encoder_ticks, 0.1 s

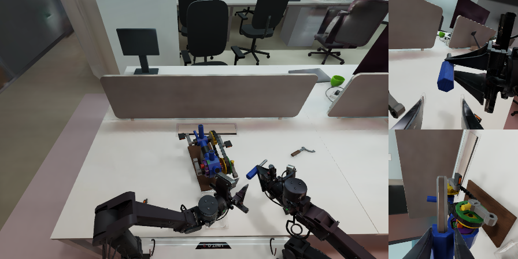R joints 37 34 33 -16 16 87, 257 -183 238, 89 31 -32, -27 -21 -94, 23. L joints -74 89 40 51 -25 -17, 206 -112 236, 66 -75 -2, -71 -62 33, 38. Camera -120 72 890, 67 0 -74, -1 -100 0
2467,2440,2425,1865,2234,3036,23,1209,3058,2504,2627,1761,1860,38

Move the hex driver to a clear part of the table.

2465,2441,2428,1869,2234,3037,0,1217,3074,2524,2629,1772,1858,39
